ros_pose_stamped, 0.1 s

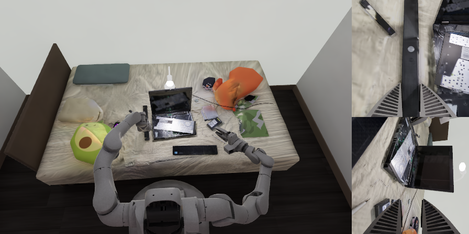R 579 -373 156, 77 55 -34, 27 20 94, 39. L 685 154 24, 31 2 -95, 9 -100 1, 34. Camera -137 -35 1422, 56 -3 -83, -5 -100 0
right_pose: {position: {x: 0.5786, y: -0.3726, z: 0.1563}, orientation: {x: 0.374, y: 0.728, z: 0.511, w: 0.264}}
right_gripper: {position: 0.0390}
left_pose: {position: {x: 0.6848, y: 0.1542, z: 0.0236}, orientation: {x: -0.987, y: -0.045, z: -0.157, w: 0.001}}
left_gripper: {position: 0.0337}

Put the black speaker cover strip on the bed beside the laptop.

right_pose: {position: {x: 0.5787, y: -0.3726, z: 0.1564}, orientation: {x: 0.374, y: 0.728, z: 0.511, w: 0.264}}
right_gripper: {position: 0.0397}
left_pose: {position: {x: 0.6846, y: 0.1562, z: 0.0217}, orientation: {x: -0.987, y: -0.042, z: -0.157, w: 0.003}}
left_gripper: {position: 0.0236}
